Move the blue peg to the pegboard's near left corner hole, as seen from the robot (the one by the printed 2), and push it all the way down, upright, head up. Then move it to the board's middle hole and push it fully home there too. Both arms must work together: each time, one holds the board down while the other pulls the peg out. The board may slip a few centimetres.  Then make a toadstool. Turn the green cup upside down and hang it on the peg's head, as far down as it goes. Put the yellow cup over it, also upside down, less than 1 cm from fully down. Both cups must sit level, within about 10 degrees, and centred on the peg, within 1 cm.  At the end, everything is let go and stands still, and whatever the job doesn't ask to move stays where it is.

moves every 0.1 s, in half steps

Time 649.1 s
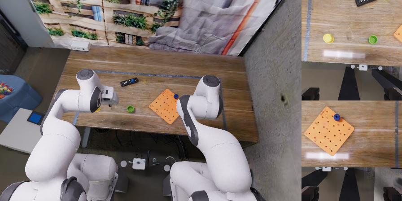C562 R566730356502600501600498493079e556644241 L439731362502600500600497497079e432645247

R495516506502498500500 L515508507500500500495
R487530515506496501500 L531514513498498500495
R478554524510494501500 L554526525498496500491
R469576531510492501500 L573536534496496500491
R463592535510490503500 L586546541494496499491
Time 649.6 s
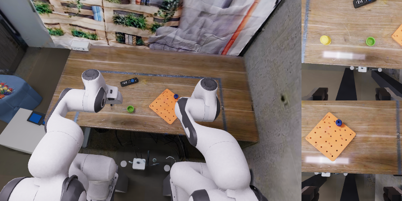C562 R564734360503600509600498496079e556643243 L445732364502600501600498498059e432644250

R461600538508490503500 L588548547492494499500
R459600540508490505500 L589550549490494499500
R459600540508490505500 L589548551490494499500
R461598541508490505500 L589548551492494497500
R461598539508490503500 L591548548492492497500
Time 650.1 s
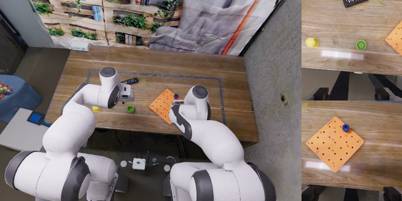C562 R558749367501598518600499502079e558639257 L460740371501600498600499500056e434639265

R461598539508490503500 L590548546492492497500
R461600539508490503500 L590548546492492497500
R461600539510490503500 L590548546492494497500
R463602539510490503500 L590548546492494497500
R463602539510490503500 L590550546492494497500
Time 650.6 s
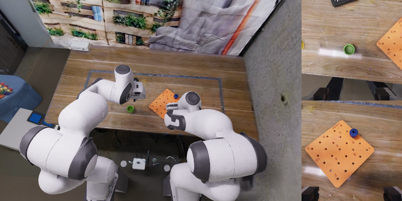C562 R551763374499596528600499507079e557638279 L475746378501600496600499503056e438638281

R465602539508488503500 L590550546492492497500
R464602543508488503500 L590550546492492499500
R464602547510488503500 L590550546494494499500
R466602549510490503500 L591550548494494499500
R472606549510492503500 L589552549494494501500
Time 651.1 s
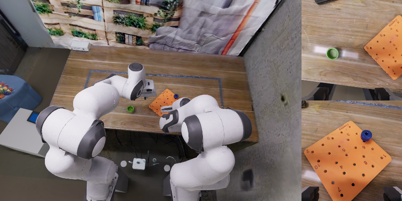C562 R545776379495593536599500514079e556643300 L489752384503600493600497507056e442640296

R476604546508492501500 L587552549494494503500
R476602542508494501500 L585552549494496503500
R477594534506494499500 L587552549494496503500
R482586528506496499500 L587552549496496502500
R490574521 L587552549496496502500
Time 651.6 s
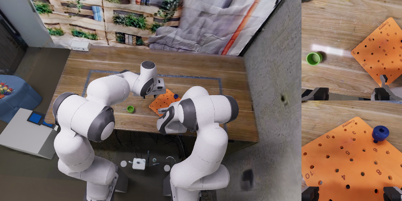C562 R540792385492591541598501518079e555655321 L505760391503599490599498510056e449646312

R495566516 L587552549496496502500
R501556512 L586552547494496503500
R501548510 L586552547494496503500
R503542508 L584552547494496503500
R503538506 L584552547494494503500
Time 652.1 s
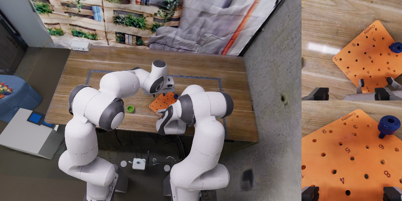C562 R540798386491591541598501518079e555661329 L521767398504599488599497513056e455654324

R503536506 L582550547494494505500
R503534506 L582550547494496505500
R501534506 L583552549494496505500
R500534504 L583552549494496505500
R500534504 L578554547494496505500
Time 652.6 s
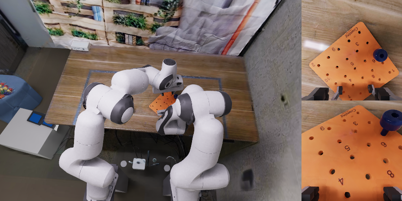C562 R540801386491591541598501518079e555663331 L536774405505599485599497515056e463665334

R502534504 L576556548495496506500
R502530504 L566554542497496506500
R502526504 L558552539499496506500
R502522504 L545548534498496504500
R502520504 L537544529
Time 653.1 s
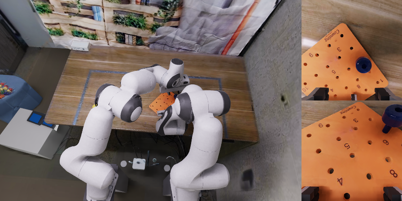C562 R540803386492591541598501518079e554665333 L547781410505598483598498517056e470677340

R502518504 L526538524
R500514502 L522534520
R500510502 L516532517501498506500
R500510500 L513530513501498506500
R500510500 L511528511501498506500
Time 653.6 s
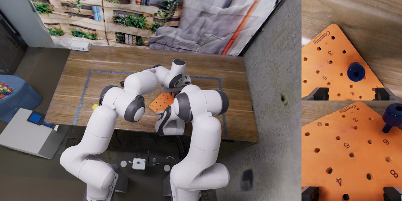C562 R540804387493590542598500518079e553666333 L550785412505598483598498518056e473683342

R500510500 L509528509
R500510500 L507528507
R500510500 L505530508
R500510500 L503526508
R500510500 L501520508
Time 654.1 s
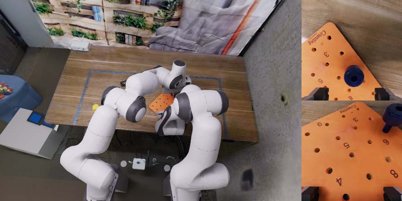C562 R540804387493590542598500518079e553666333 L551789413505598482598498519056e474686343

R500510500 L501516506
R500510500 L501512506
R500510500 L501510506
R500510500 L500510504
R500510500 L502510504
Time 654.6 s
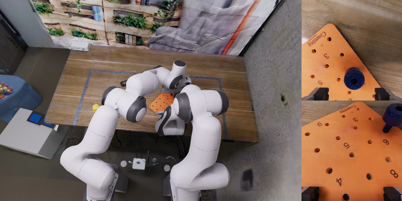C562 R540804387493590542598500518079e553666333 L551789413504598483598499519056e475687343

R500510500 L502508502
R500510500 L502506502
R500510500
R500510500
R500510500
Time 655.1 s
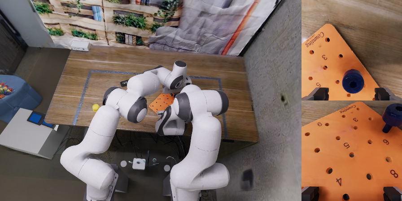C562 R540804387493590542598500518079e553666333 L552791414503598483598500519056e475688344

R500510500
R500510500
R500510500
R500510500
R500510500
R500510500
R500510500
R500510500
R500510500
R500510500
R500510500
R500510500
R500510500
R500510500 L501506494
R500510500 L503514492
R500510500 L503520492
R500510500 L503528492
R500510500 L503532494
R500510500 L504532498
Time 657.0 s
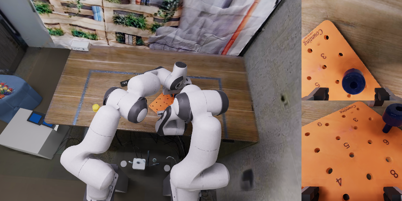C562 R540804387493590542598500518079e553666333 L552793412502598482598501519056e476689344

R500510500 L504532500
R500510500 L504530504
R500510500 L506530505
R500510500 L506530505
R500510500 L506524505
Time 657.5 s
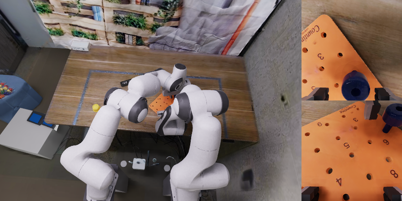C562 R540804387493590542598500518079e553666333 L551796412502598481598501519056e476691344

R500510500 L507518507
R500510500 L507514507
R500510500 L507510507
R500510500 L507510509
R500510500 L507510507
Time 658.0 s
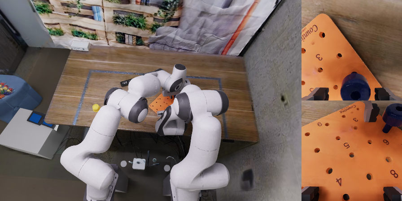C562 R540804387493590542598500518079e553666333 L552797412503598482598501519056e476691344

R500510500 L507510507
R500510500 L505508506
R500510500 L502506504
R500510500 L502502504
R500510500 L502498504
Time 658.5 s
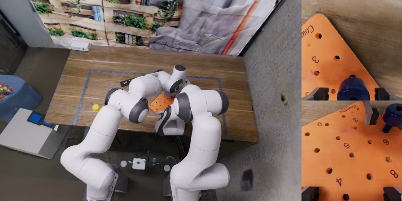C562 R540804387493590542598500518079e553666333 L552799412503598483598500519056e477692345

R500510500
R500510500
R500510500
R500510500
R500510500
R500510500 L498500498498500500495
R500510500 L498500498498500500495
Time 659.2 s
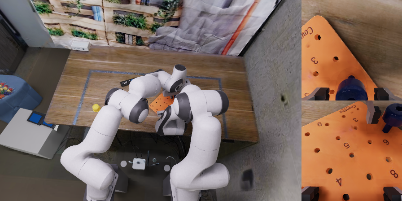C562 R540804387493590542598500518079e553666333 L552798413503599483598500519050e477692345

R500510500 L498500498498500500491
R500510500 L498500498498500500491
R500510500 L498498500498500500491
R500510500 L500498500498500500491
R500510500 L500500500500500500491
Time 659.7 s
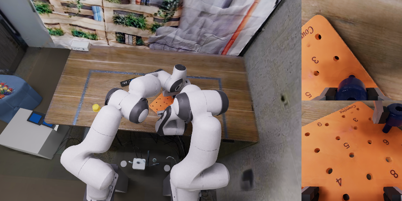C562 R540804387493590542598500518079e553666334 L552798413503598483598500519033e477692345

R502510500 L500500500500500500491
R502510500 L500500500500500500495
R502510500 L500500500500500500495
R502510500 L500490500500500500495
R502510500 L500482500500500500506
R502510500 L498466498
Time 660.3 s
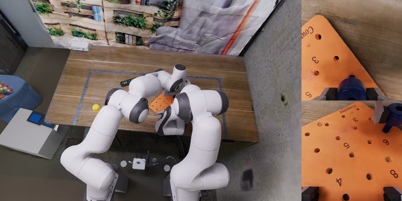C562 R540804387493590542598500518079e553666334 L552798413503598483598501519033e477692345

R502510498 L496452498
R502510498 L473448488
R502510496 L450448478
R502510496 L425460466
R502510496 L404472452
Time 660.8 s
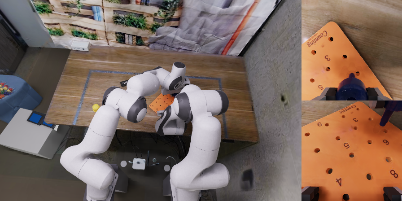C562 R540804387493590542598500518079e553666334 L548793413502599483598501520033e474687344

R502510496 L393480445
R502510496 L391484441
R502510496 L392482437
R502510496 L394480437500504496500
R502510496 L400480436499504494500
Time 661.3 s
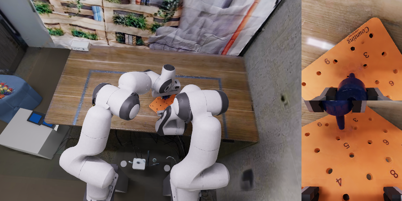C562 R540804387493590542598500518079e553666334 L531793408501599483598503520033e467676341

R502510496 L404480438499504494500
R502510496 L415480443499502494500
R502510496 L423480446499502494500
R502510496 L436480451499502494500
R502510496 L444482455499502494500
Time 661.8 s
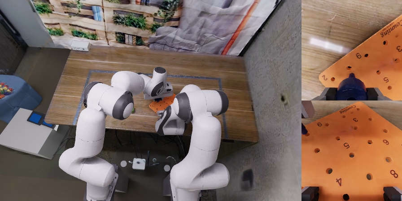C562 R540804387493590542598500518079e553666334 L518793403500598483598503519033e461668338

R502510496 L454484460499500494500
R502510496 L461488463499500492500
R502510496 L465490467499502492500
R502510496 L467492469499502494500
R502510496 L471494470501502494500
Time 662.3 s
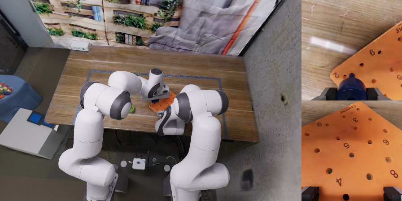C562 R540804387493590542598500518079e553666334 L513793400500598482598503519033e459666337

R502510496 L473496472501500494500
R502510496 L478498474501502494500
R502510496 L478500476499502494500
R502510496 L482496479499502494500
R502510496 L484494481501500494500
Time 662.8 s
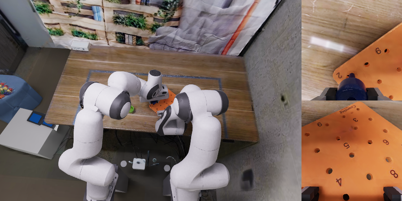C562 R540804387493590542598500518079e553666334 L512795399501598482598503519033e458666337

R502510496 L486492483501500494500
R502510496 L486492481501500494500
R502510496 L486492481
R502510496 L486492481
R502510496 L484492481
